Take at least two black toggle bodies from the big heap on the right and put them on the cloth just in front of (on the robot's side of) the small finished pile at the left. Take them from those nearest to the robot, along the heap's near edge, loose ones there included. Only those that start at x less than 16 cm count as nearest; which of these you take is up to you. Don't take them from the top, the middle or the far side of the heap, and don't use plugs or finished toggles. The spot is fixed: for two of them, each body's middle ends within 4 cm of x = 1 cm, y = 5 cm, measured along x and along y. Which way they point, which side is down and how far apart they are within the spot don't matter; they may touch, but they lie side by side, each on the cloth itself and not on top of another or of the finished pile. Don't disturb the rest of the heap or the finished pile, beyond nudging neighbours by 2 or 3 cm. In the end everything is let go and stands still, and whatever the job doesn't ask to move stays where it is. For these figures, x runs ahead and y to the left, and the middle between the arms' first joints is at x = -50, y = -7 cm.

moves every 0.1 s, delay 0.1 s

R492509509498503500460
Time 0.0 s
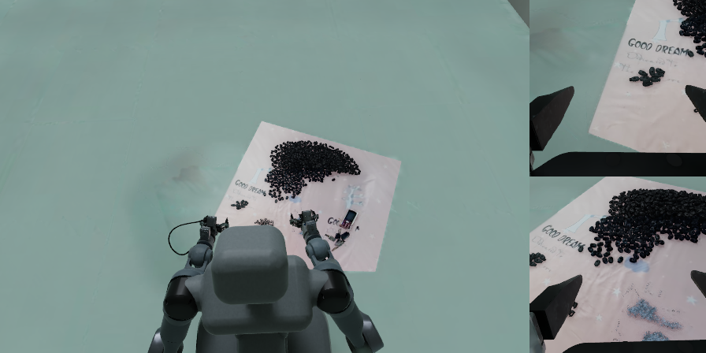C562 R537847379486557581598496520102e579786235 L433842376510561579599497489102e407787225

R483517518496506501460
R481515519496505501460
R483516519496505501460e484517527
R482519521496507500469e484517532
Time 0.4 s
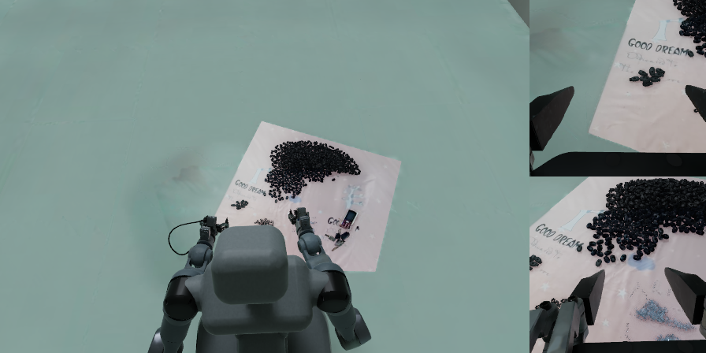C562 R532853384491561579599498513055e571793241 L433842376510561579599497489102e407787225

R477522523495507501481
R483514515497504501494
R487514515497504501500e493508525
R485520518495506500500e490509533
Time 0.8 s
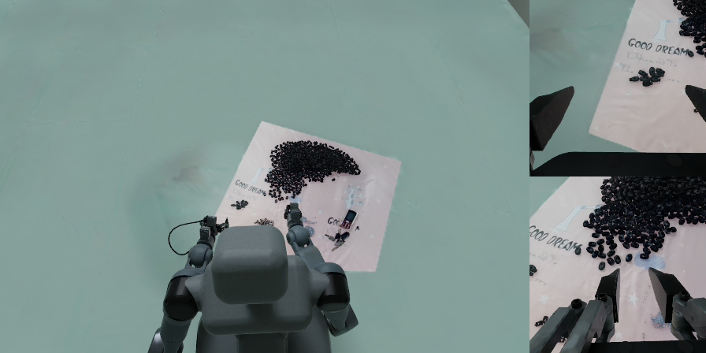C562 R525860391498566575600499504030e563799252 L433842376510561579599497489102e407787225

R480521524495506500500
R485514515497504501500
R487516513497504501500e493504526
R486522517496506500500e491504534
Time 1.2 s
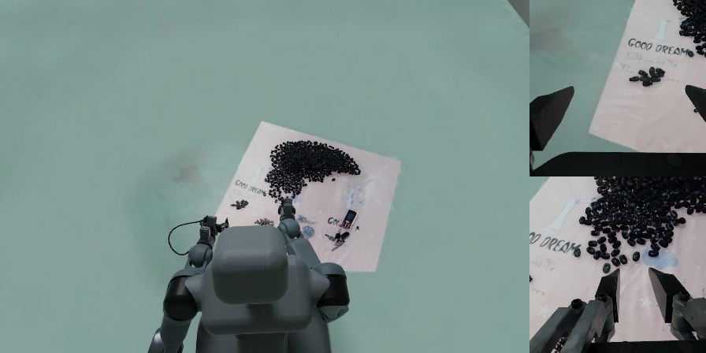C562 R519867397503570571600500496030e557802263 L433842376510561579599497489102e407787225

R482523523495506500500
R487515515497504500500
R489517514497505500500e493500528
R489525516495507500500e491499536
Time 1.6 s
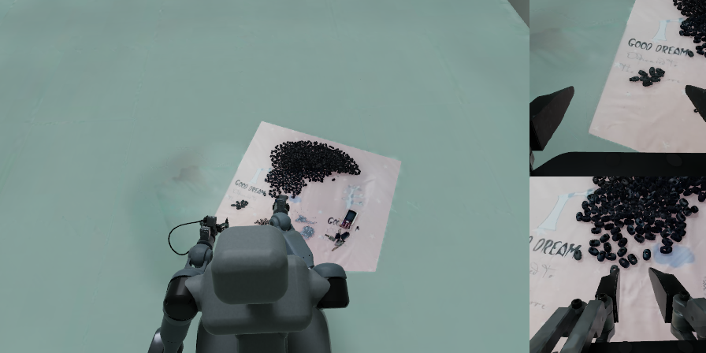C562 R513874404508574567599500488030e551803275 L433842376510561579599497489102e407787225

R486525521495505500500
R490516514497503500500
R494516509497504500500
R496517508497504500500e499495526
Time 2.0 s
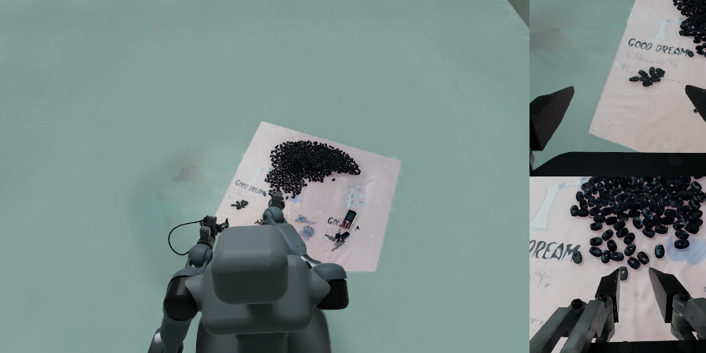C562 R509882409512577562598499481030e546802286 L433842376510561579599497489102e407787225

R495516509497504501500e504494529
R499512510498502499500
R499508506
R498507503499501500500
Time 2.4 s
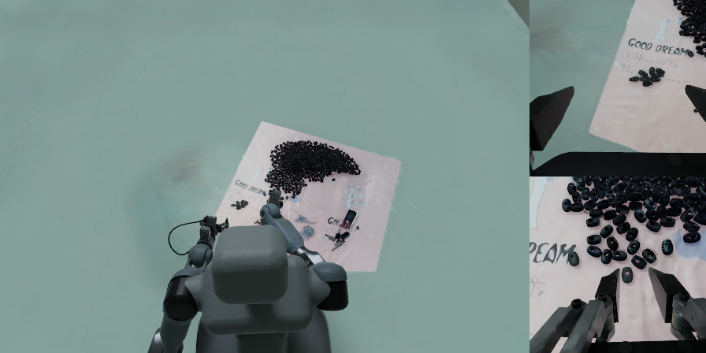C562 R508888412515579559597499477030e545801295 L433842376510561579599497489102e407787225

R498507503499502500500e508495517
R498507503e510493520
R502504506500500498500
R501505503
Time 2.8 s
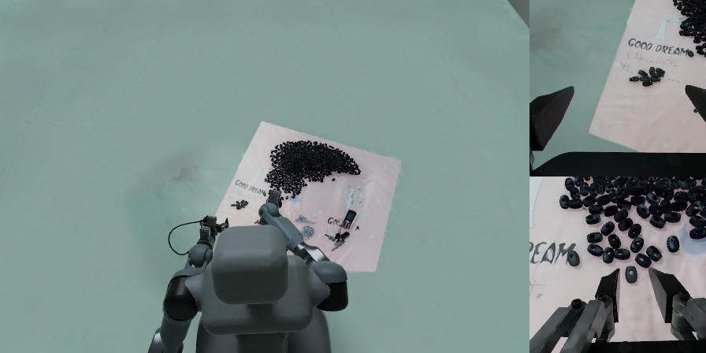C562 R507891413516580558597499475030e547799300 L433842376510561579599497489102e407787225

R499505502499501500500
R499505502e505495513
R499502502e507495512
R503499503
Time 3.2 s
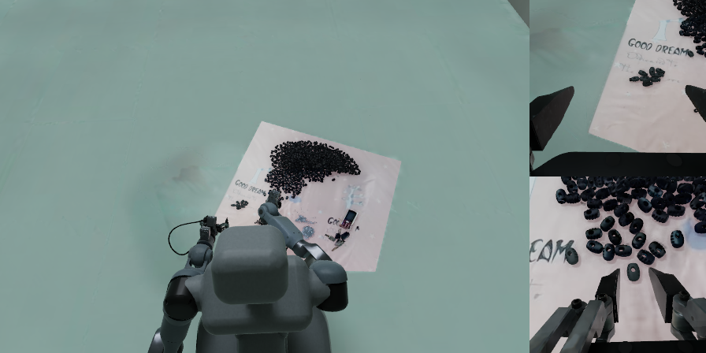C562 R506893413516581556596499473030e547798303 L433842376510561579599497489102e407787225

hold
hold
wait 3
R500507502
R500513503
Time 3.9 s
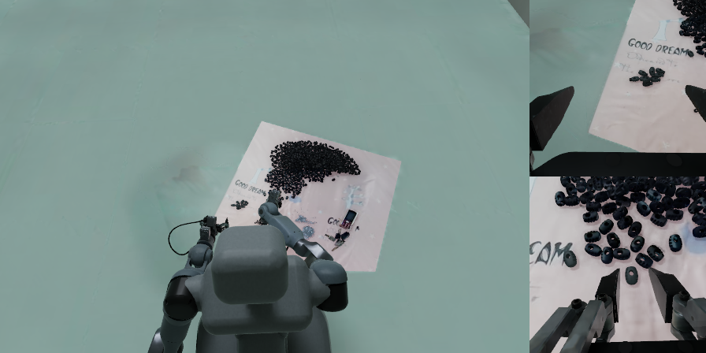C562 R507893414517581557596499474030e548797304 L433842376510561579599497489102e407787225

R499514503
R498509502e500495512
R499507501e503495512
R501506502
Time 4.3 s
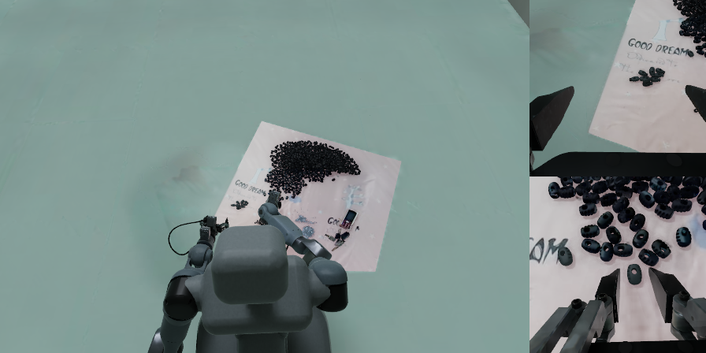C562 R506898415516581556596499473030e546796307 L433842376510561579599497489102e407787225

R501508500
R499508500
R497505500
R498503500e503496509
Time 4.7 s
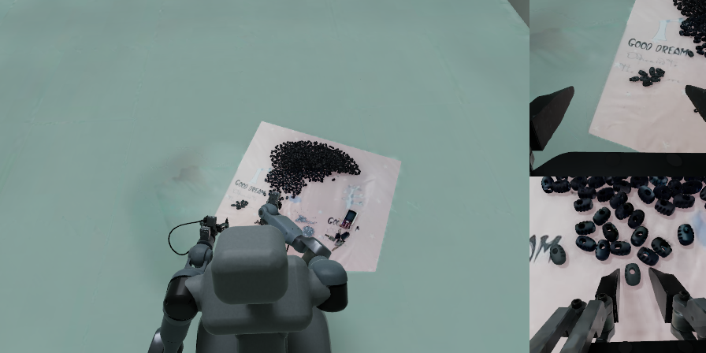C562 R507901415517581556596499473030e546795309 L433842376510561579599497489102e407787225

R499503500e504495510
R501501502
hold
hold
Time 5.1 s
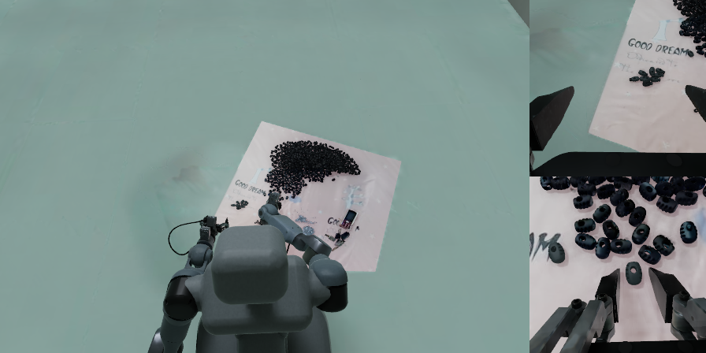C562 R507902415517581557596498474030e547794311 L433842376510561579599497489102e407787225

hold
hold
R499500500500501500470
R499500500500501500470
R499500500500500500481
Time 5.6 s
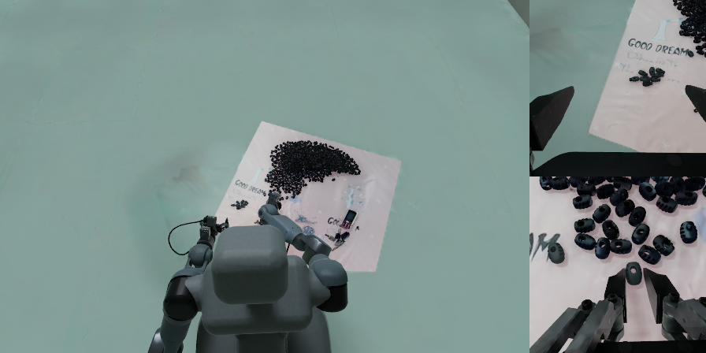C562 R507902415517581557596498473017e547794311 L433842376510561579599497489102e407787225

R501500500500500500486
R501500500500500500486
R501500500500500500486
R500492500
R500485500
R490481497500494501490
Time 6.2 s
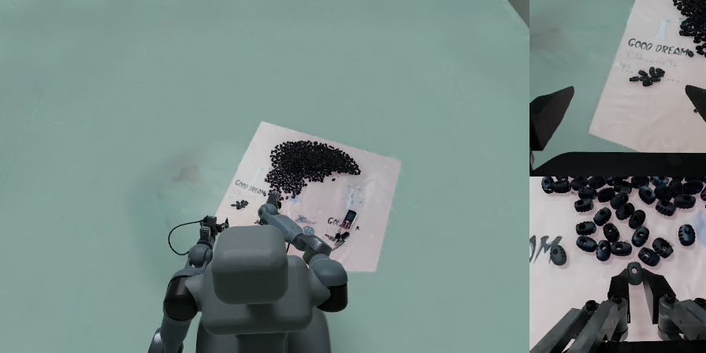C562 R507900415517581557596498473015e548794311 L433842376510561579599497489102e407787225

R480482492500487501490
R470486488500483500490e522497500
R464490487500482500490e517496503
R474493492500487500490
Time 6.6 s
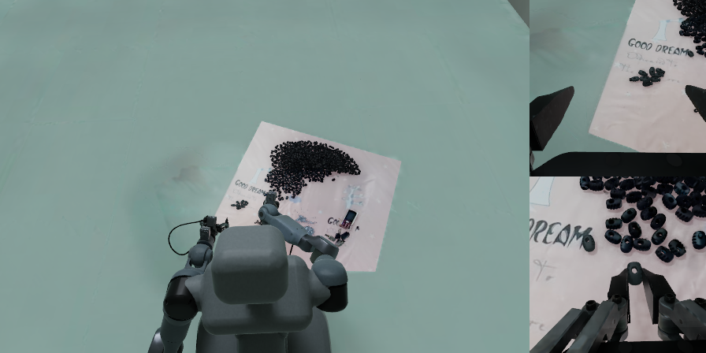C562 R499894412507581558600499490015e555794310 L433842376510561579599497489102e407787225

R476494493501488500490
R471496490501485500490
R476497491500488500490
R476497492500488500490
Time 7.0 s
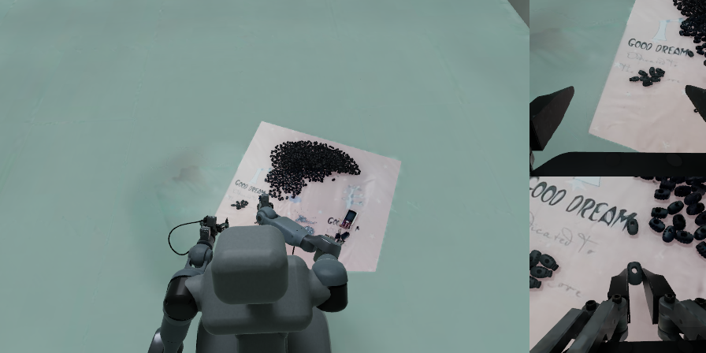C562 R488892407495581558600499509015e558793311 L433842376510561579599497489102e407787225

R470498492501484499490
R476499492501488499490e503493511
R476500492500488500490e502493512
R471500491500484500490
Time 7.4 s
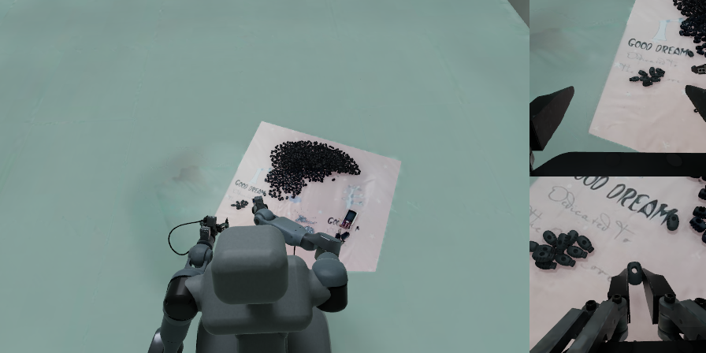C562 R478892403485581557596499527015e559791314 L433842376510561579599497489102e407787225

R479500493500488499490
R478503492501488499490
R470504490501485500490
R477504491500489500490
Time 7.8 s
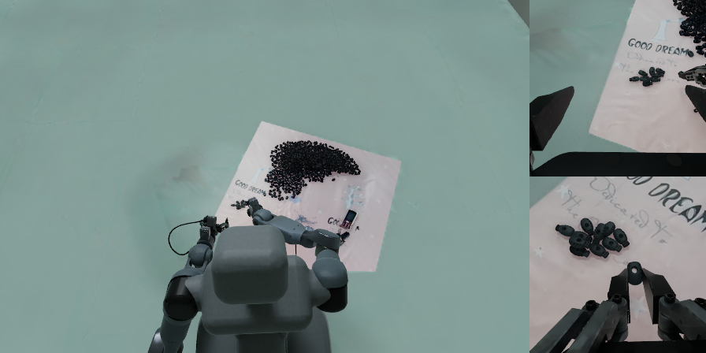C562 R468892399474581553589499545015e558789318 L433842376510561579599497489102e407787225

R479505493500488499490e493491515
R476507492500486499490e490490517
R478506494501488499490
R484507495501492499490
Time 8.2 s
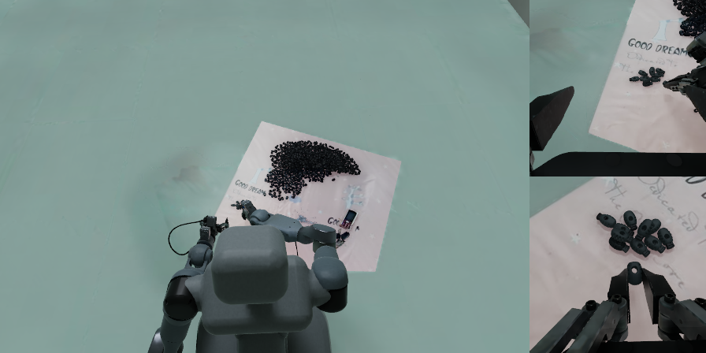C562 R458894395465581547580500561015e555787323 L433842376510561579599497489102e407787225

R487509495500494499490
R487508496500495500490
R491506498501496500490
R496507499
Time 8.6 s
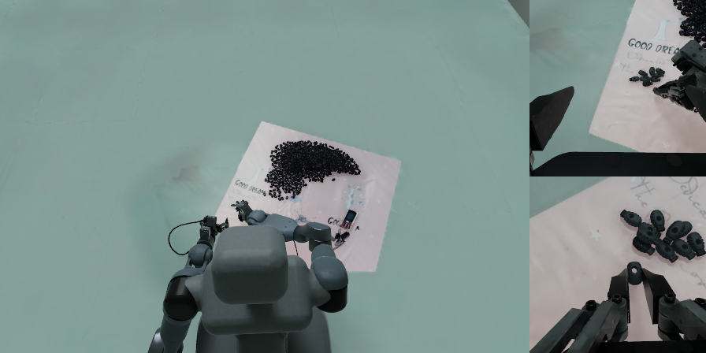C562 R453897393461581544574499567015e551786324 L433842376510561579599497489102e407787225

R497507500
R497507499
R497508498
R497507497e494499503
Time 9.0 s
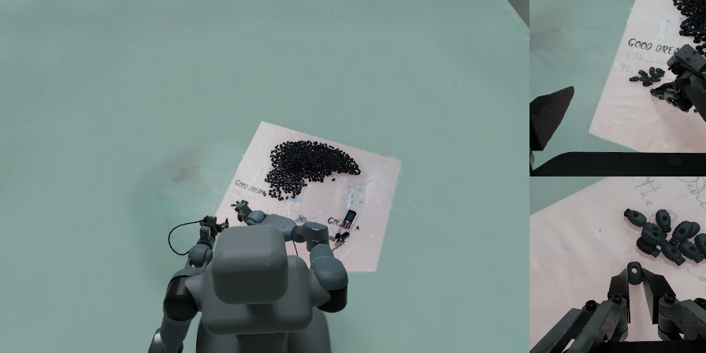C562 R452899394461581544573499568015e548786324 L433842376510561579599497489102e407787225

R498507497e495498503
R500505500
R501503501
hold
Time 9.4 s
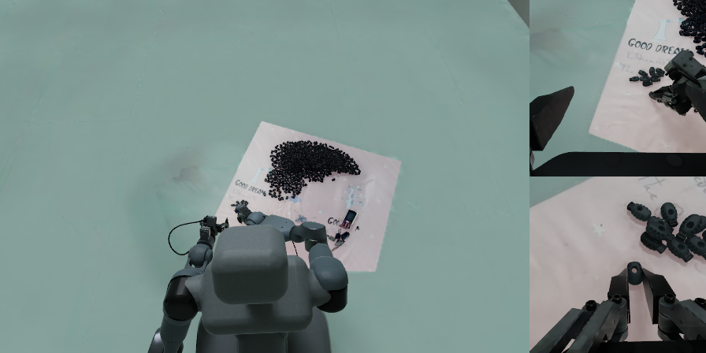C562 R451902393461581544573499568015e547786325 L433842376510561579599497489102e407787225

hold
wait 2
R499500499500500500515
R499500500500500500515
R499500500500500500513
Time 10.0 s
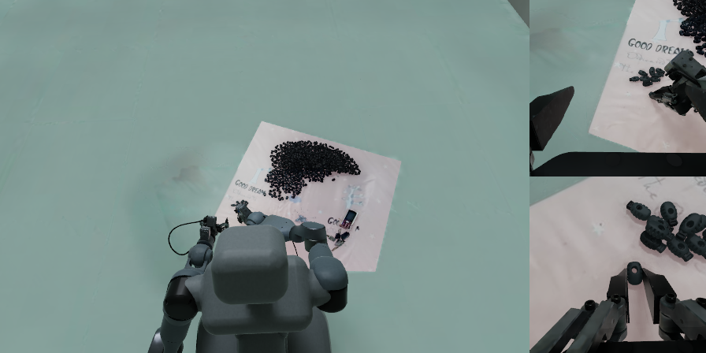C562 R451902393461581544573499568020e546786325 L433842376510561579599497489102e407787225

hold
hold
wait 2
R500490500
R500480500
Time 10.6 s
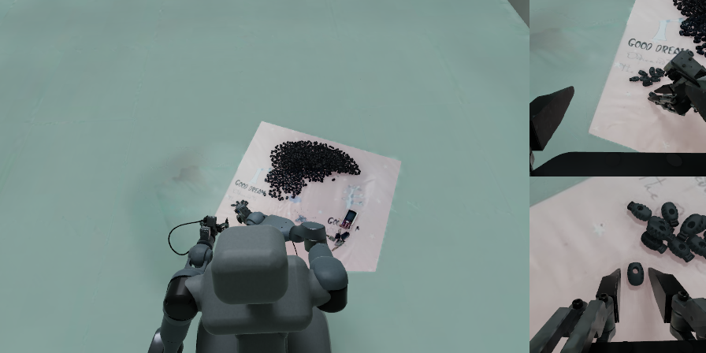C562 R451901392461581544573499568029e547786325 L433842376510561579599497489102e407787225

R510475510500505500500
R520475519500510501500
R526483524500511501500
R527489525500510501500
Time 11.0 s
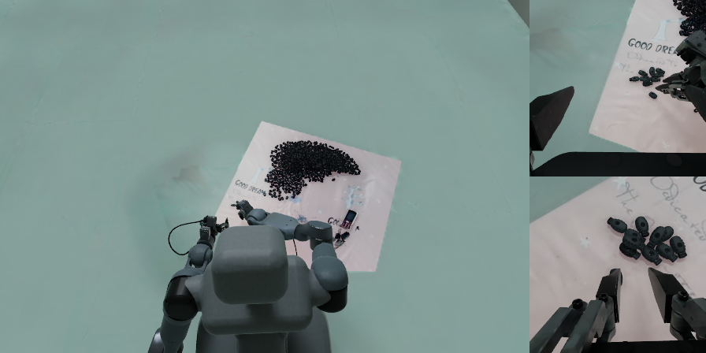C562 R457894397465581547579499561029e553785326 L433842376510561579599497489102e407787225

R526493523500510500500
R528495524501511500500
R528497524500511500500
R531500523500510500500
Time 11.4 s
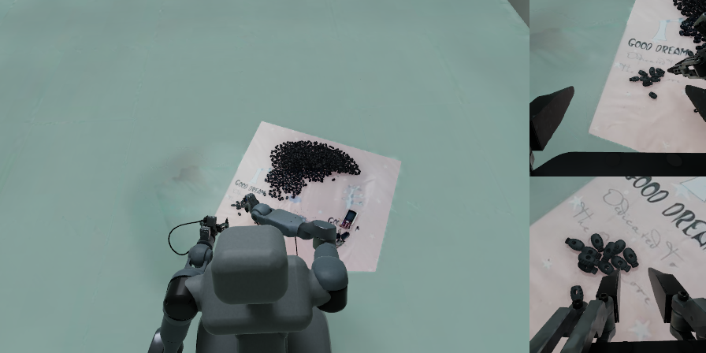C562 R466891407472581552587499549029e556784325 L433842376510561579599497489102e407787225

R531502523500510500500
R532502525500511499500
R530502524500511499500
R516500516500506500500
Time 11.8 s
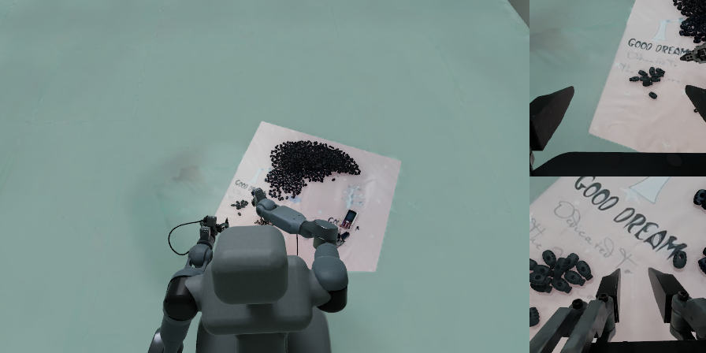C562 R478892416480581555593498536029e556784326 L433842376510561579599497489102e407787225

R513501512500505500500e499496506
R513502512500505500500e498496506
R515502513501505500500
R512503510500505500500
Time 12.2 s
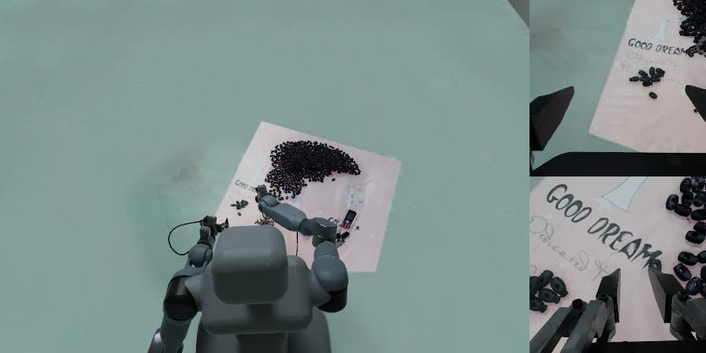C562 R484892421485581557596499528029e555783327 L433842376510561579599497489102e407787225

R507502506
R505502505500502500500
R506502506
R506503506500502500500
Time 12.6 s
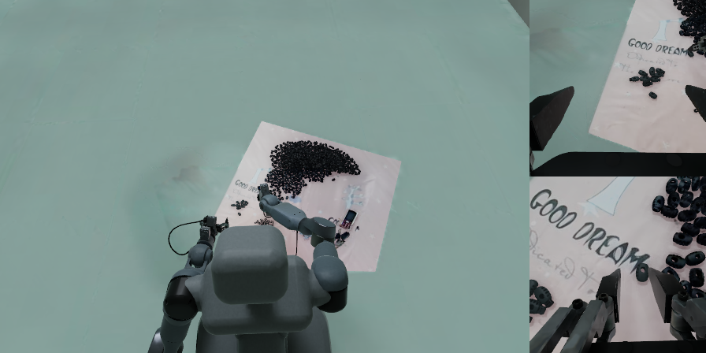C562 R487894424487581557597498524029e554783328 L433842376510561579599497489102e407787225

R506502506500503500500
R504501504
R503502503500502500500
R502503503
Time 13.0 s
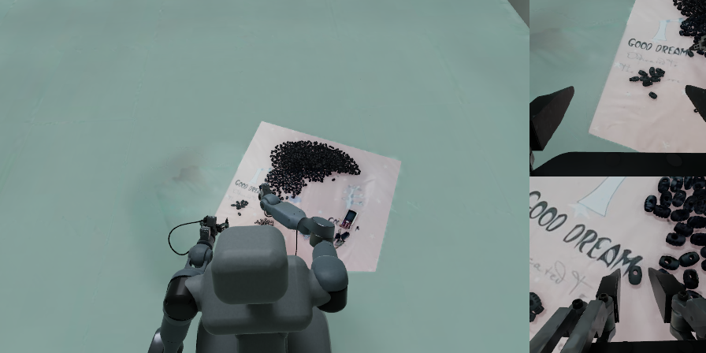C562 R489895425489581557598498522029e553783328 L433842376510561579599497489102e407787225

R500502502
hold
hold
R499499501
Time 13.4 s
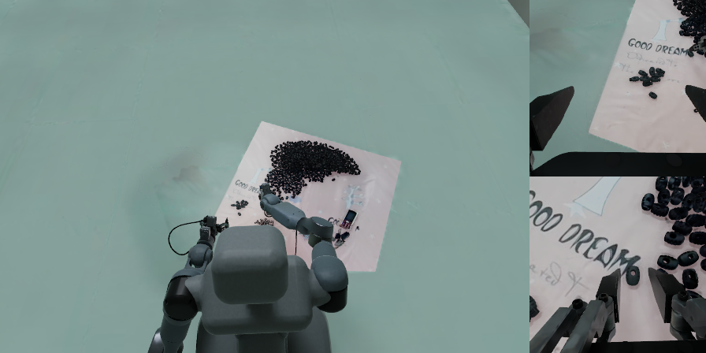C562 R489896426489581557598498521029e551783328 L433842376510561579599497489102e407787225

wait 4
R500504501
R500508501
R501508500
R502507500
R501508499
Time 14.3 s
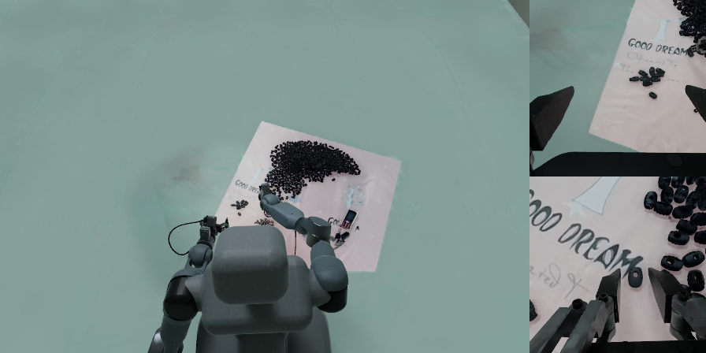C562 R489898426489581557598499521029e549783328 L433842376510561579599497489102e407787225

R501509499
R502508499
R502507499
R502507499
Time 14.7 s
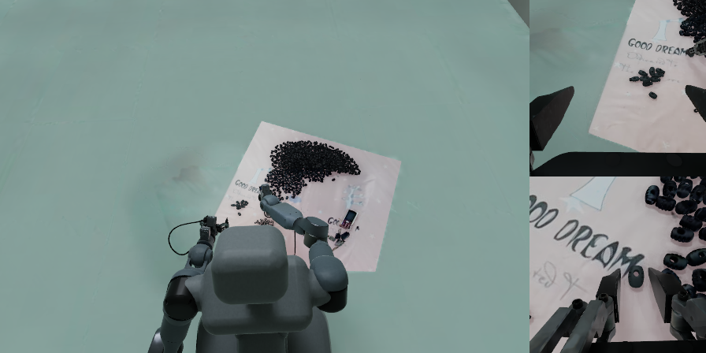C562 R489901426489581558598499521029e547783328 L433842376510561579599497489102e407787225

R501504498
R502502498
R501502499
R501502499
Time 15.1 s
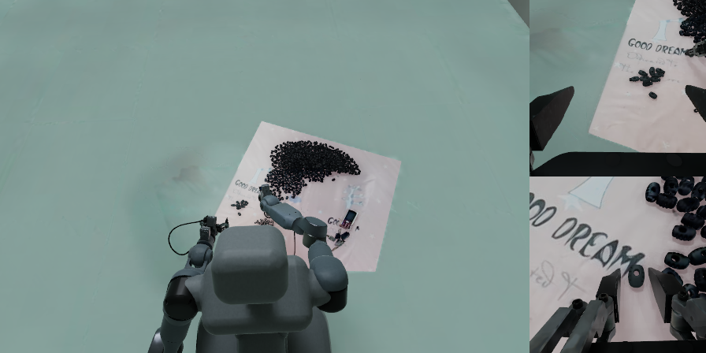C562 R489901426489581558598499521029e545783328 L433842376510561579599497489102e407787225

R501502498
hold
hold
hold
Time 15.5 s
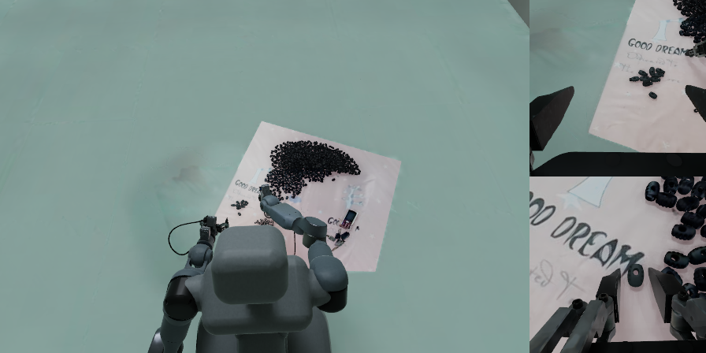C562 R489902426489581558598499521029e545783328 L433842376510561579599497489102e407787225

hold
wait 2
R501500500500501500471
R501500500500501500471
R499500500500500501482
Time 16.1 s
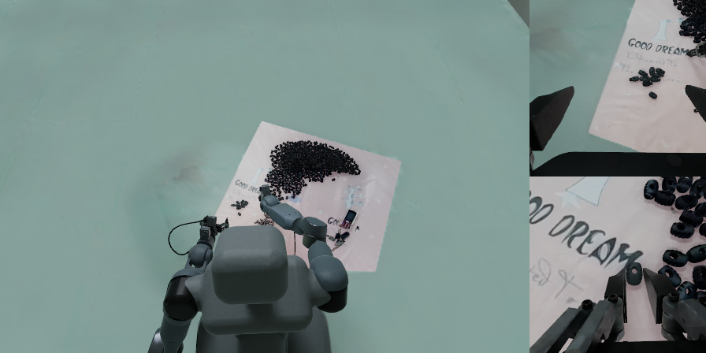C562 R489902426490581558598498520017e545784328 L433842376510561579599497489102e407787225

R499499500500500501486
R500500500500500500486
R501500500500500500486
R500493500
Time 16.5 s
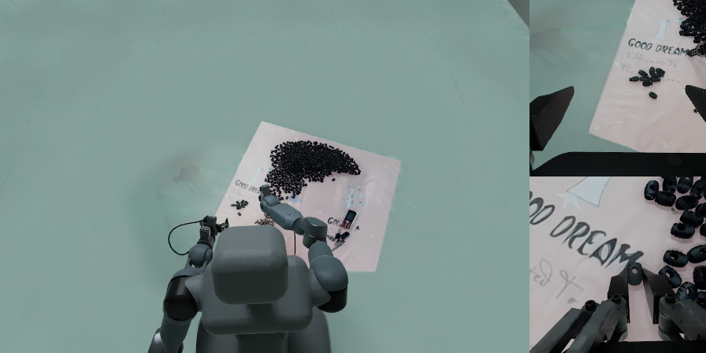C562 R489902426489581558598499520015e546783328 L433842376510561579599497489102e407787225

R500485500
R490478492500495500490
R479474484501489501490
R471481478501486501490
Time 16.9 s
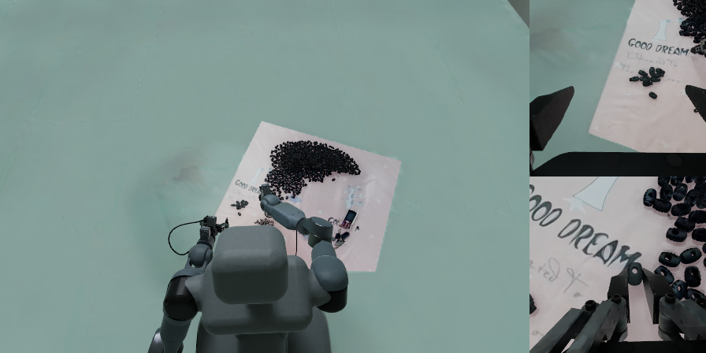C562 R488896424487581557597498524015e552783328 L433842376510561579599497489102e407787225

R470490474500486500490
R473494475500488500490
R475497475500488500490
R474500474500488500490
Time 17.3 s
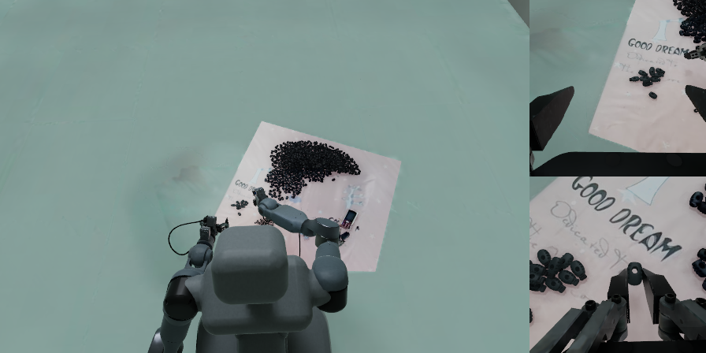C562 R478892414477581554591498541015e558783327 L433842376510561579599497489102e407787225

R476500475500489500490
R476503475500488500490
R476506475500487500490
R478507477500489500490
